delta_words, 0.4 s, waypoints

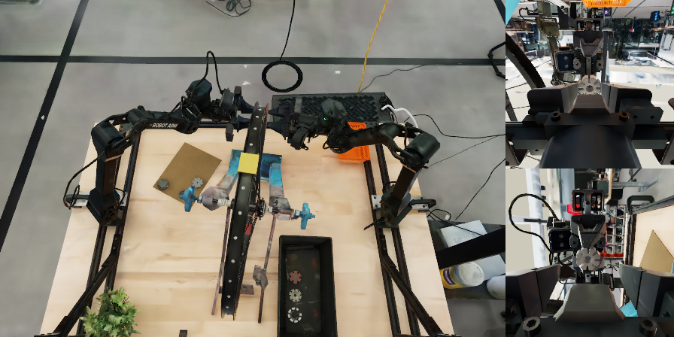R 61 819 552, -99 -1 15, -1 100 0, 66. L 19 816 558, 99 0 -14, 14 0 99, 31. Camera 1033, 1 91 42, 100 -1 0

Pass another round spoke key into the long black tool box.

R left 30 away 6 close 9 L left 1 up 1 near 1 tipaway 0 close 31
